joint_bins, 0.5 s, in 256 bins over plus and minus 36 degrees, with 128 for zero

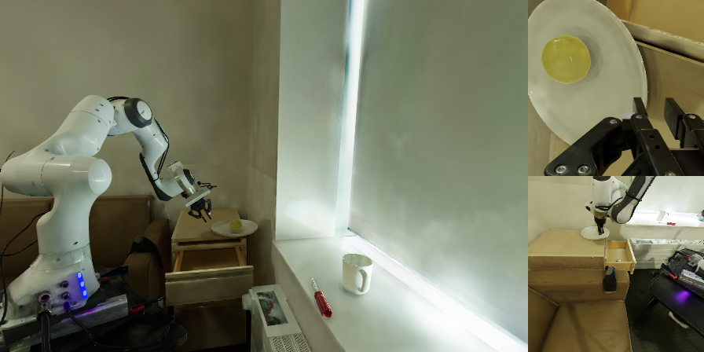R joints 38 44 -19 -104 -33 163 -9, 679 228 90, 43 -21 -88, -80 37 -48, 25. Camera -201 -843 520, 78 61 -14, 62 -79 2

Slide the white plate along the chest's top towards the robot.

129 128 127 128 130 128 127 73
